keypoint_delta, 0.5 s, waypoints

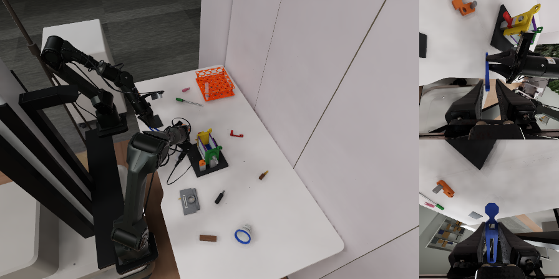R -197 890 720, -43 74 52, -51 28 -81, 26. L -252 829 744, 46 77 -44, 54 -64 -55, 24. Camera 959, 0 78 63, 100 0 0

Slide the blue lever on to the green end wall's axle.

R501500500486507480512493521 L509512494496508506500500502
